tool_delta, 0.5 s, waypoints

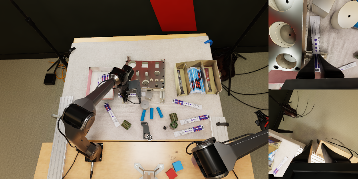R 506 792 126, 29 95 12, 39 0 -92, 28. L -122 913 347, 0 100 -2, 11 -2 -99, 9. Camera 955, -8 92 38, 100 8 0

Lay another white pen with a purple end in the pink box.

R500500500500500500501 L500502418500500500491
